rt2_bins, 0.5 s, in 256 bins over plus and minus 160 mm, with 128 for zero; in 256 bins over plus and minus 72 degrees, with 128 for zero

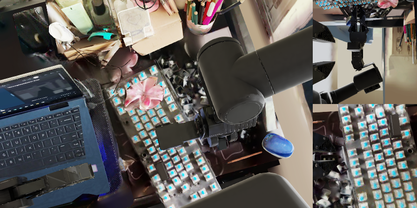R 245 -114 16, -1 0 -100, 100 -6 -1, 17. L 227 150 215, 0 -100 0, 0 0 100, 39. Camera 160 40 1065, 17 -5 -98, -31 -95 0

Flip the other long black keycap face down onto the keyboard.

0 129 128 128 128 128 128 255 128 128 128 128 128 128 126
